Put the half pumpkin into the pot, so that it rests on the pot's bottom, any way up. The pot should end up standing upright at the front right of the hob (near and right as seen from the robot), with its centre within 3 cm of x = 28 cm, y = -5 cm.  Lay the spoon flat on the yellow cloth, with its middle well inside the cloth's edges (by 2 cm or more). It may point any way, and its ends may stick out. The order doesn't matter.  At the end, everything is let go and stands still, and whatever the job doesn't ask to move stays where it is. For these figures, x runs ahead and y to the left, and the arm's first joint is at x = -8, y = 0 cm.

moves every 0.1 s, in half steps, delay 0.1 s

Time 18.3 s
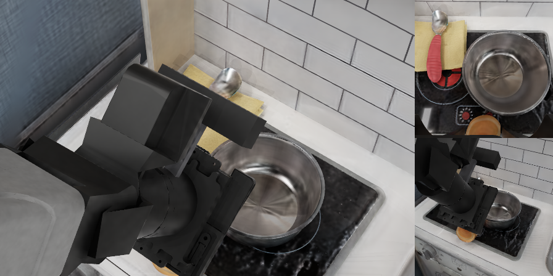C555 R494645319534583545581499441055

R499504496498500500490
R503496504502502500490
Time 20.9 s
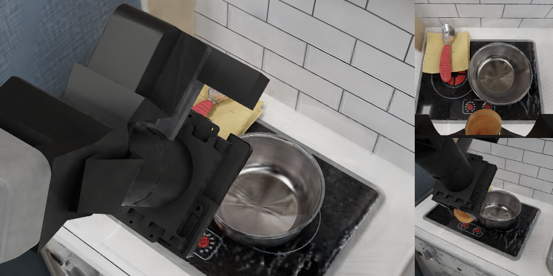C555 R494631319533583544581499441043

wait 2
R525498521
R550498537500500500500
R569498554
R585494566
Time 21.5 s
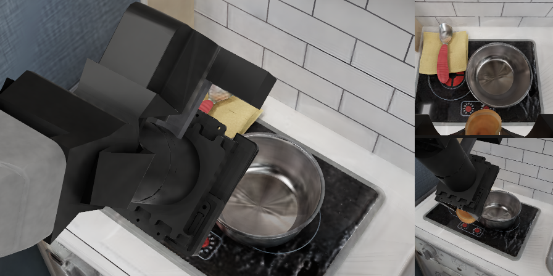C555 R499632322533584542580498440043

R585490570504496499500
R579492569504496499500
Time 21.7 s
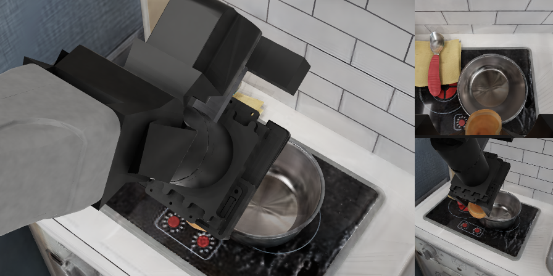C555 R506632326534584542580498439043

R565514559504496499500
R547532544
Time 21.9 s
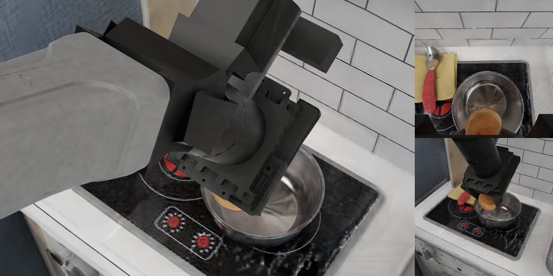C555 R510631330534584543579498439043

R533544533
R526532526
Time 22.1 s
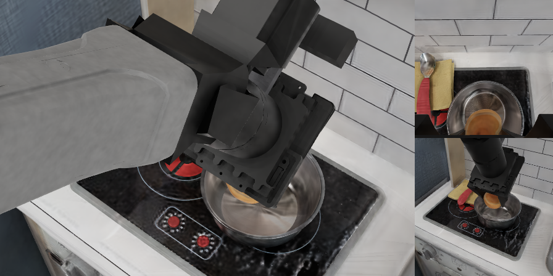C555 R511637331533585541580499440043

R522524527506496499500
R520518525508496497500
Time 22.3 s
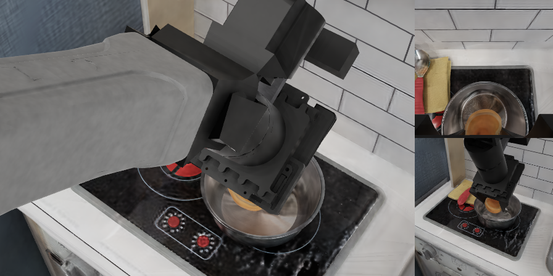C555 R512638332532585541580499440043

R518522524508496497500
R515528516
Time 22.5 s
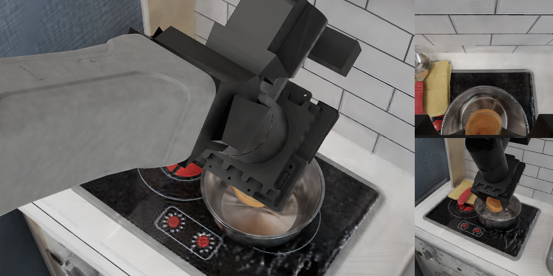C555 R513638333534584543580499440043

R510534511
R507536507
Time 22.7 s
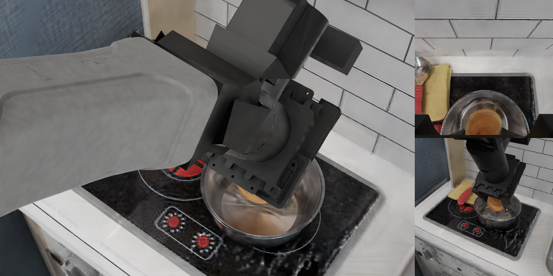C555 R514639334534583544580499440043

R507536507
R507536507
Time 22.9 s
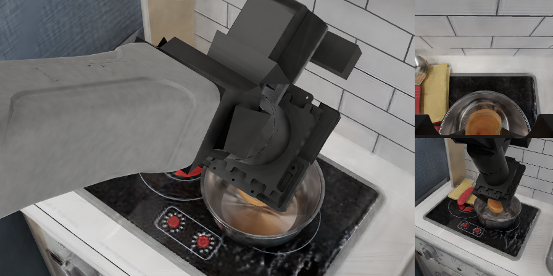C555 R514641334534583544580499441043

R507528507
R505522505
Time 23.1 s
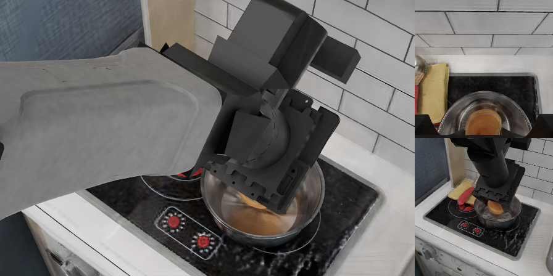C555 R514642334534583544580499441043

R505518505
R505518503
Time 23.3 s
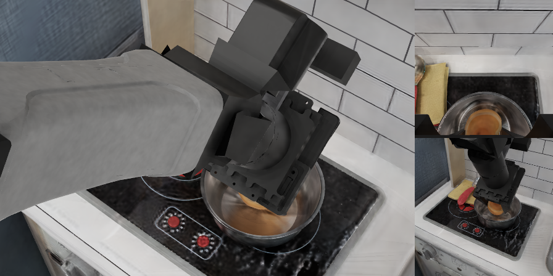C555 R514642334534583544580499441043

R505518503
R502518502
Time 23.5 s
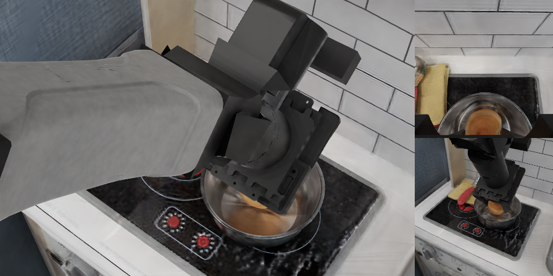C555 R514643335534583544581499441043

R502516502
R500510502
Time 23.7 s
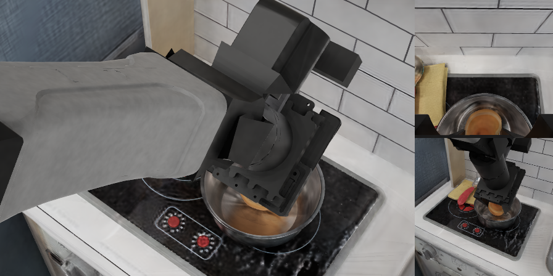C555 R514644335533583544581499441043

hold
hold
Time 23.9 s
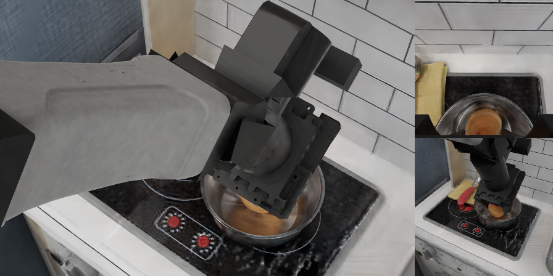C555 R514645335533584544581500441043

hold
hold
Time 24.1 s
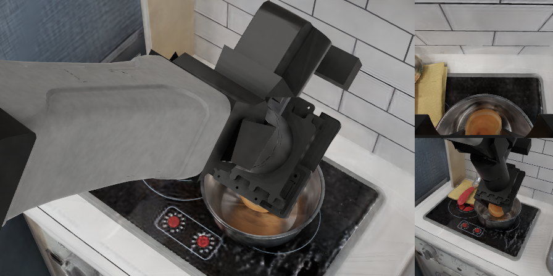C555 R515644335533583545581500441043

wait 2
R500500498498500500514
R500500498498500500512
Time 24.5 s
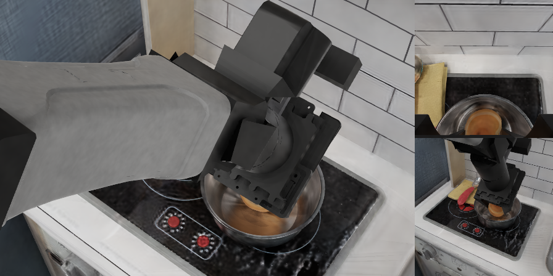C555 R515644335533583545581500441052

R500500498498500500508
hold
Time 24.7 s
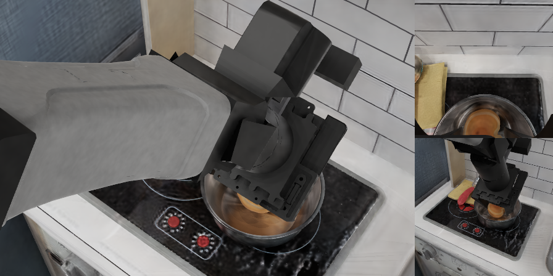C555 R515644335533583545581500441054

hold
hold
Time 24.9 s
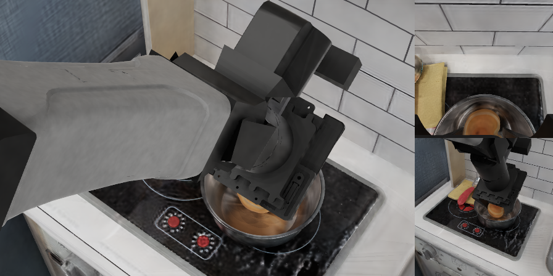C555 R514645335532584544581500442054

hold
R499464496495502495500
R499432494490502487500
R487412506487500480500
